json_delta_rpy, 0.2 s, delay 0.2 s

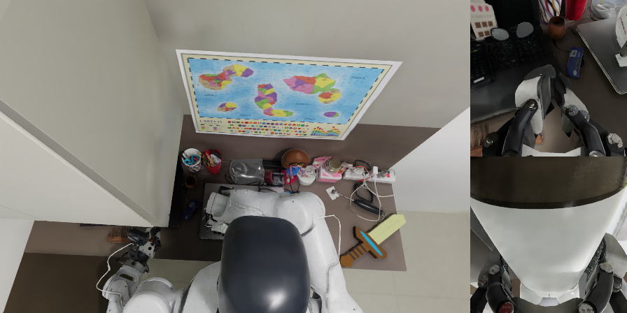R 312 90 41, 0 1 -100, -21 -98 -1, 97. L 247 342 139, 92 -28 -29, -29 -96 0, 0. Camera 68 41 1277, 41 1 -91, 6 -100 1

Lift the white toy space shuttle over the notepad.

{"right": {"position": {"x": 0.4, "y": 0.5, "z": 4.2}}}
